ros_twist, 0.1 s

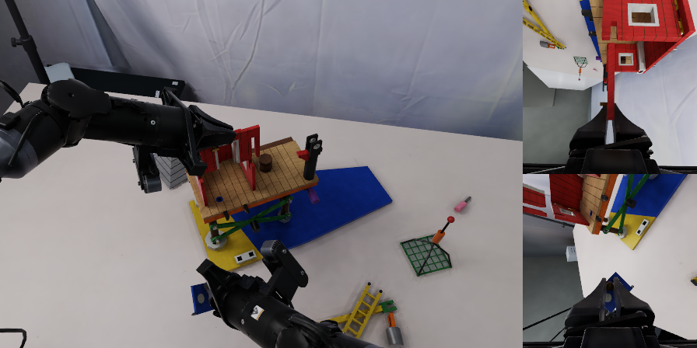R 206 49 148, 47 64 -61, -22 -58 -78, 11. L 389 69 287, 45 -74 -50, 86 52 0, 5. Camera -16 -55 734, 60 10 -79, 16 -99 0

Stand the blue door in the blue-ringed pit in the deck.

right_twist: {linear: {x: 0.054, y: -0.024, z: 0.027}, angular: {x: 0.33, y: 0.18, z: -0.55}}
right_gripper: {position: 0.000}
left_twist: {linear: {x: 0.000, y: 0.000, z: 0.000}, angular: {x: 0.00, y: 0.00, z: 0.00}}
left_gripper: {position: 0.000}
